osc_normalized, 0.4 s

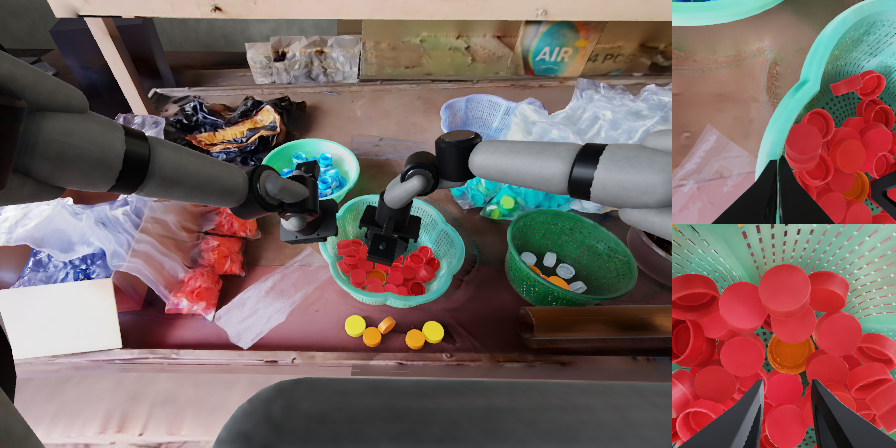R 457 -23 61, -18 8 -98, 29 96 3, 30. L 501 87 86, 46 -31 -83, -11 -95 30, 1. Base. Camera 62 58 565, 69 1 -72, 2 -100 0

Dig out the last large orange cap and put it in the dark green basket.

[-0.004, -0.012, -0.025, -0.053, -0.015, -0.434, 0.54, 0.000, 0.000, 0.000, 0.000, 0.000, 0.000, 1.00, 0.000, 0.000, 0.000]
